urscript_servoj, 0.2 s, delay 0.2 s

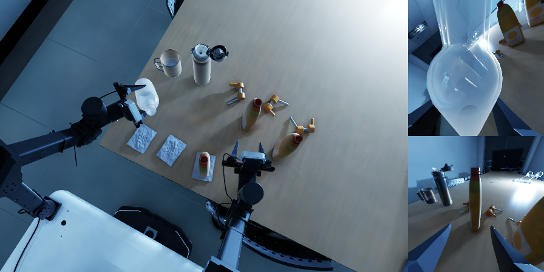R joints -2 109 53 50 -21 -1, 525 -248 134, 93 35 -15, 35 -94 -4, 72. L joints -13 110 60 42 20 48, 514 142 156, 85 -51 -13, -45 -57 -68, 72. Camera 306 -190 973, 21 11 -97, 46 -89 0
servoj([-0.0276, 1.9029, 0.9188, 0.8696, -0.3626, -0.0154]) # right
rq_move(39) # right
servoj([-0.2184, 1.9185, 1.0439, 0.7408, 0.3505, 0.8291]) # left
rq_move(38) # left

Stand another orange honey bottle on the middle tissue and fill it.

servoj([-0.0107, 1.9434, 1.0025, 0.9061, -0.3417, -0.0173]) # right
rq_move(38) # right
servoj([-0.2157, 1.9113, 1.0475, 0.7320, 0.3695, 0.8342]) # left
rq_move(162) # left
